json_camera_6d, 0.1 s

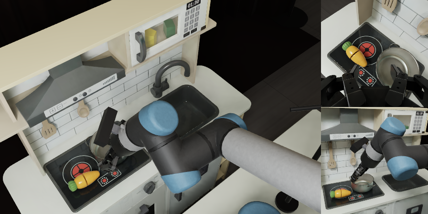R -147 125 940, -52 36 77, 20 -83 52, 59. Camera 914, 0 -64 -77
{"arm": {"position": [-0.147, 0.125, 0.940], "rotation": [-0.833, -0.421, -0.358, 0.196, -0.831, 0.521], "gripper": 0.059}}

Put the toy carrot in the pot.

{"arm": {"position": [-0.176, 0.145, 0.948], "rotation": [-0.868, -0.150, -0.473, -0.165, -0.811, 0.561], "gripper": 0.060}}
